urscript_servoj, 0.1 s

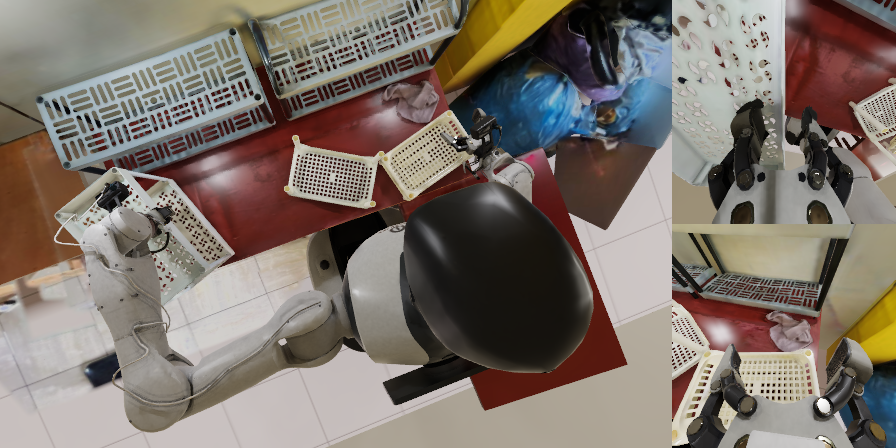R joints -120 -80 124 -125 -61 -36 23, 348 -350 210, 92 26 -29, 27 -96 0, 120. L joints 63 12 -61 -96 -17 19 -68, 348 558 297, 17 6 -98, 35 -94 0, 49. Camera 216 146 1180, -5 -3 -100, -33 -94 5
servoj([-2.0990, -1.4040, 2.1578, -2.1854, -1.0666, -0.6288, 0.3931]) # right
rq_move(0) # right
servoj([1.0986, 0.2080, -1.0669, -1.6731, -0.2903, 0.3287, -1.1897]) # left
rq_move(152) # left

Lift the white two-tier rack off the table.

servoj([1.1068, 0.1949, -1.0515, -1.6759, -0.2848, 0.3339, -1.1718]) # left
rq_move(244) # left
